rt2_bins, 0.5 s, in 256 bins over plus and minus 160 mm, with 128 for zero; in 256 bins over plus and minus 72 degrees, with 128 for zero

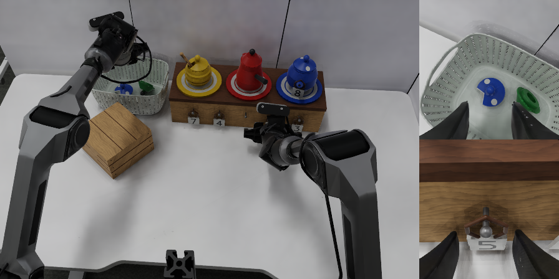R 511 -160 30, 82 0 -57, -1 -100 0, 45. L 586 248 164, 51 26 -82, 45 -89 0, 34. Camera -205 -59 891, 61 5 -79, 9 -100 0

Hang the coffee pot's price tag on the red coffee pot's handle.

0 128 128 128 128 128 128 254 128 128 128 128 128 128 169
